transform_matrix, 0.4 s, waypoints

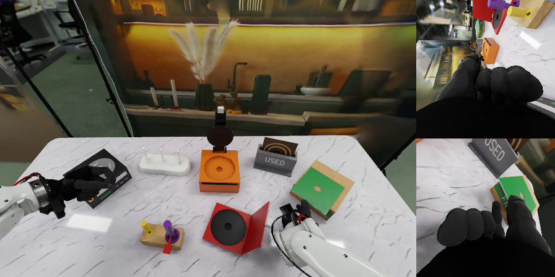R 373 -338 75, 83 -56 0, 0 0 100, 24, tips 1 -128 192, 4 -173 193, 10 -130 121, 20 -128 110, 29 -125 98. L 392 262 227, -14 -98 16, 70 -21 -68, 0, tips -23 156 175, -29 170 178, -16 137 116, -2 136 108, 9 134 100. Camera 74 -30 702, 71 1 -71, -1 -100 -2
right matrix: 0.563 0.001 0.827 0.373 0.827 0.000 -0.563 -0.338 -0.001 1.000 -0.001 0.075; gripper: 0.024; thumb: 0.001 -0.128 0.192; index: 0.004 -0.173 0.193; middle: 0.010 -0.130 0.121; ring: 0.020 -0.128 0.110; little: 0.029 -0.125 0.098
left matrix: -0.700 0.701 -0.140 0.392 -0.017 -0.212 -0.977 0.262 -0.714 -0.681 0.160 0.227; gripper: 0.000; thumb: -0.023 0.156 0.175; index: -0.029 0.170 0.178; middle: -0.016 0.137 0.116; ring: -0.002 0.136 0.108; little: 0.009 0.134 0.100

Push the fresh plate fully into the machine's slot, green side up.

right matrix: 0.568 -0.002 0.823 0.406 0.823 -0.001 -0.568 -0.372 0.002 1.000 0.001 0.072; gripper: 0.026; thumb: 0.001 -0.129 0.191; index: 0.005 -0.172 0.192
left matrix: -0.699 0.701 -0.140 0.391 -0.016 -0.211 -0.977 0.261 -0.714 -0.681 0.159 0.227; thumb: -0.023 0.156 0.174
